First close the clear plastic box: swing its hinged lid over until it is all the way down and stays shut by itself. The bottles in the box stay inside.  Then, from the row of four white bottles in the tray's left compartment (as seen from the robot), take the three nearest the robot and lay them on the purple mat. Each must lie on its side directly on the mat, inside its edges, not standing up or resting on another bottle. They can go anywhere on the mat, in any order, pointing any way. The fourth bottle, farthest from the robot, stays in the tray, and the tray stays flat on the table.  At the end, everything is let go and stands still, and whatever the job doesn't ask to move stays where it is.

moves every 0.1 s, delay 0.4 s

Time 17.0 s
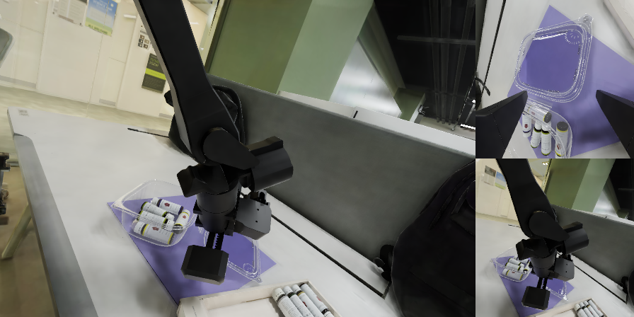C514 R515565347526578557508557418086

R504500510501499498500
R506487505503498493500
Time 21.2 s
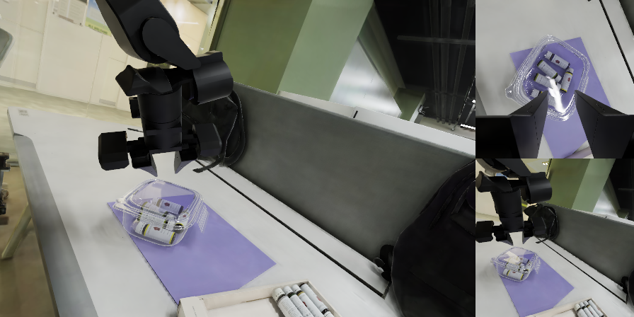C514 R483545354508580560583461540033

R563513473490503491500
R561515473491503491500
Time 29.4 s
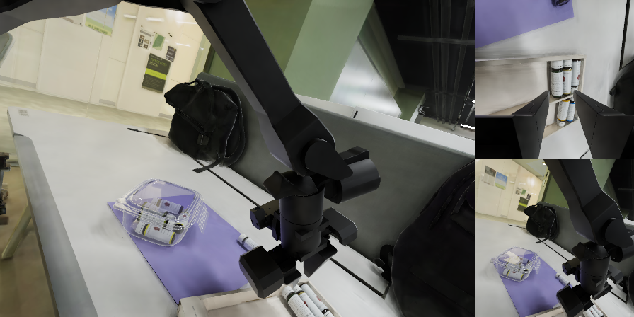C514 R551562331541586529573450547030

hold
R503508502
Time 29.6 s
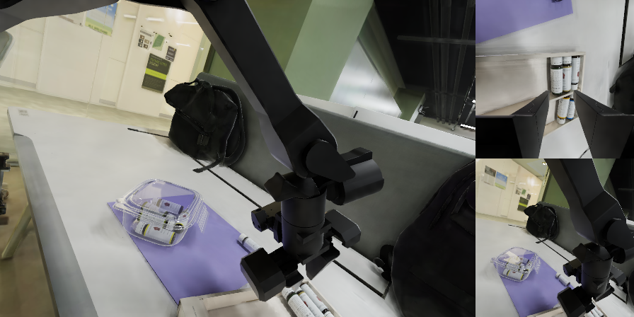C514 R551561331542586529573449546030

R507515505
R511524506
R513528507500499500500
R512524506
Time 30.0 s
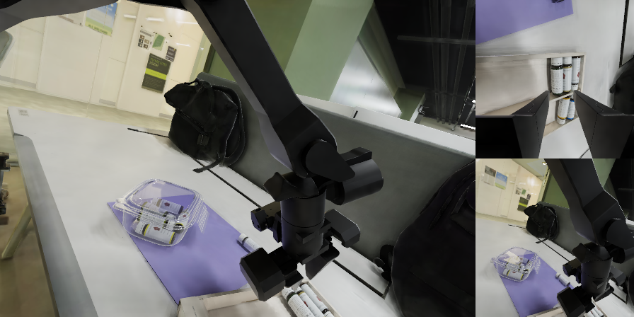C514 R551562331542586529573449546030

R510519506
R507514504
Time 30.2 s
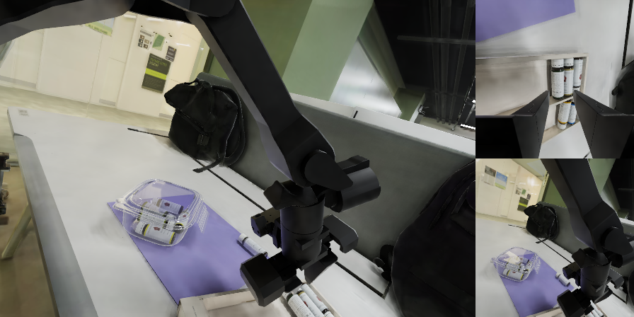C514 R553566332541586529573449546030

R505512504
R503507501
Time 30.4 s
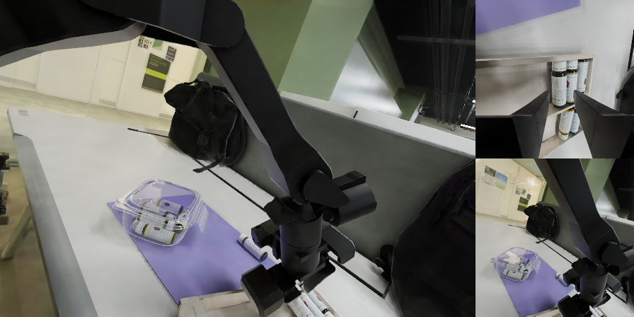C514 R555571333541586529573450547030

R502502501
R500500500
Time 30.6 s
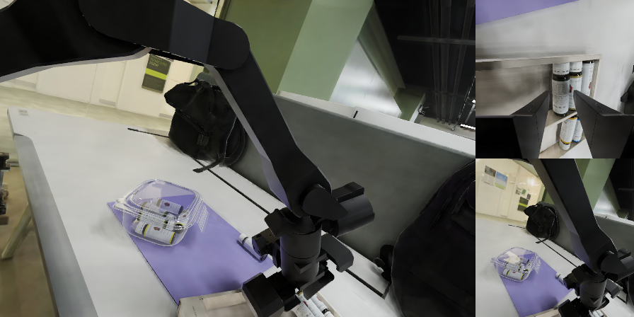C514 R557575334541586529573450547030

hold
hold
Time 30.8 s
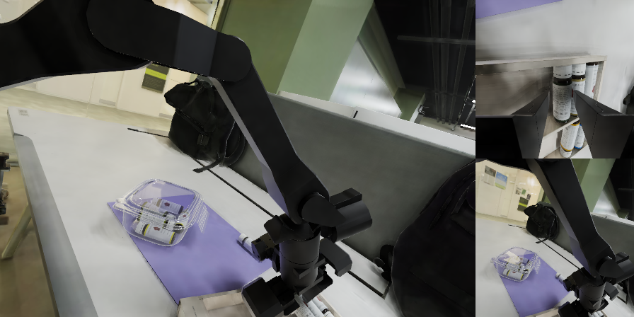C514 R557577335541586529572450547030

hold
hold
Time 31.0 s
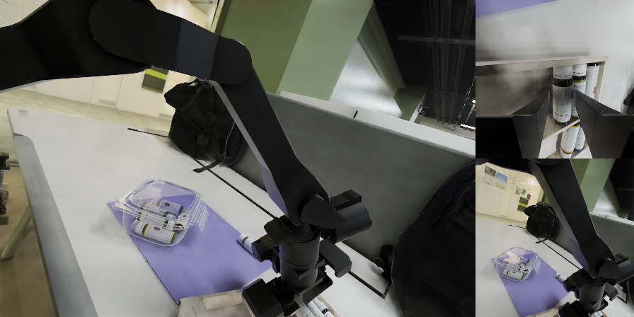C514 R558577335541586529572449547030

hold
hold
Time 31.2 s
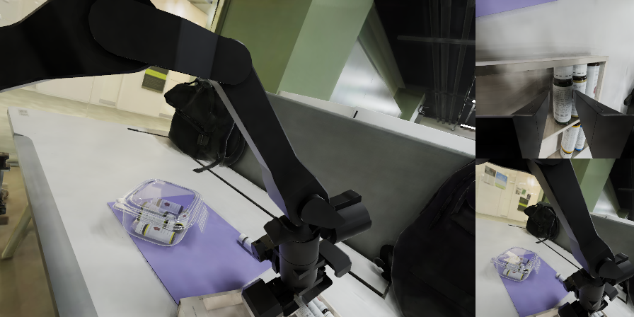C514 R557577335541586529572450547030

hold
R500501500500500500485
R500500500500500500485
R500499500500500500494
hold
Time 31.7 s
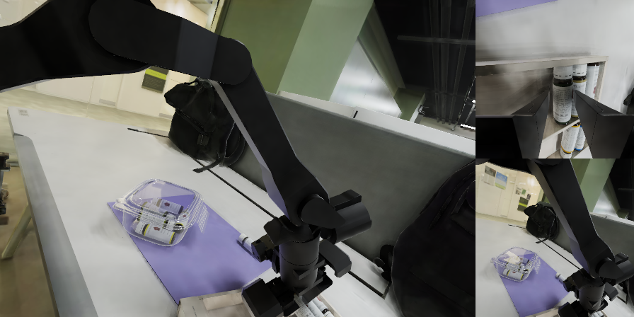C514 R557577335541586529572450547030

R498494498
R495488497500500500495
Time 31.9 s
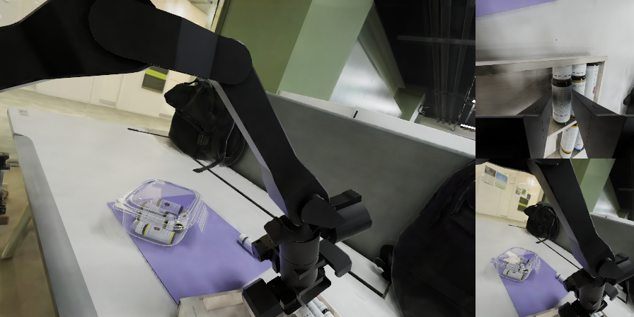C514 R558577335541586529572449547021

R493477496500500500506
R493468496
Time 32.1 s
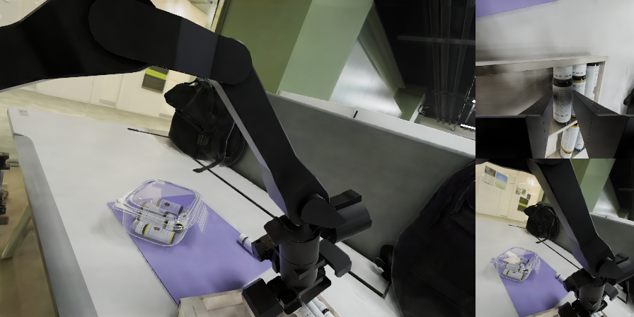C514 R557577335541586529572450547020

R496470497
R497479499
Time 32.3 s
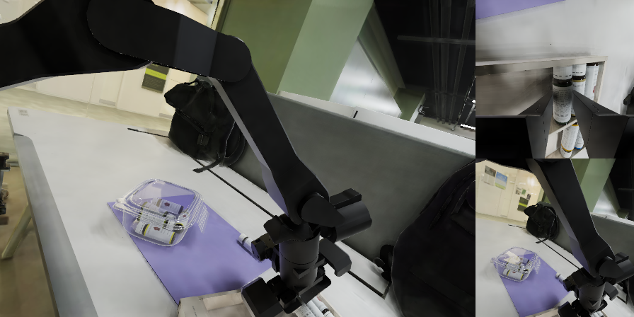C514 R557576334541586529572450547020

R498489500
R499495500
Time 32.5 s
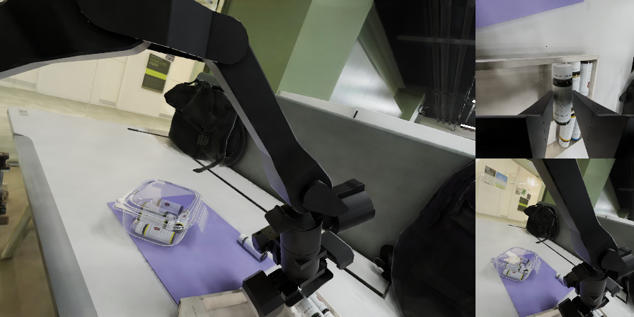C514 R556571333541586529573450547020

hold
hold
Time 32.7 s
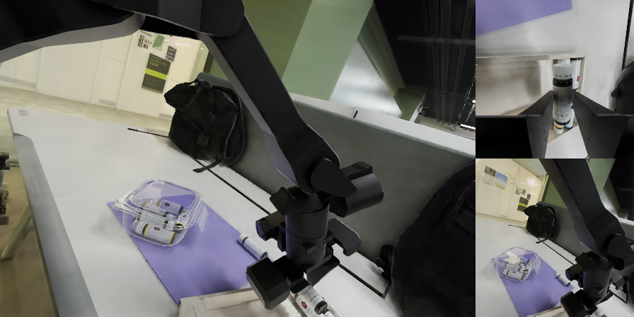C514 R555565333541586529572449547020

hold
hold
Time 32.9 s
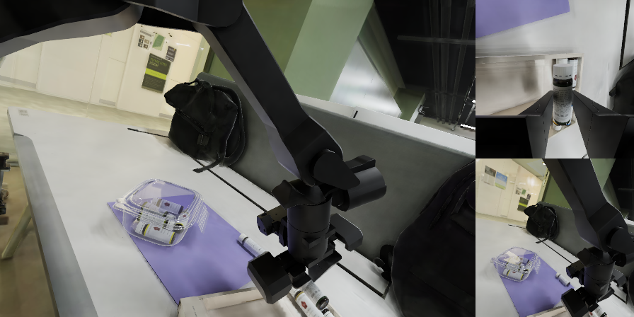C514 R555563333541586529573450547020

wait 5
R495500507498498501500
R488500515497496503500
R475500529494491507500
R466500539492487510500
R461502546491485510500
